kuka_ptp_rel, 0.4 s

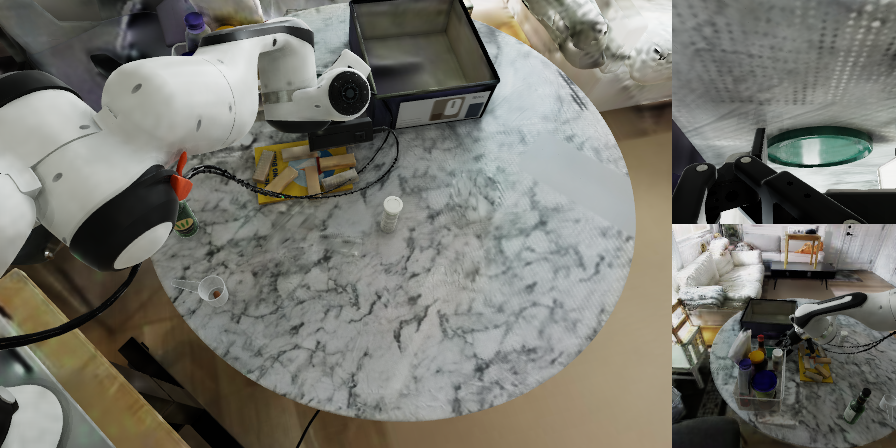R joints -11 66 19 -68 42 150 -94, 832 97 10, 39 54 -75, -80 60 2, 88. Camera 300 -388 774, 35 29 -89, 64 -77 1

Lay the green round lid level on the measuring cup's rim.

PTP_REL {A1 2.25, A2 2.81, A3 -0.77, A4 5.24, A5 -1.73, A6 -1.10, A7 3.18}
GRIP(88.5)
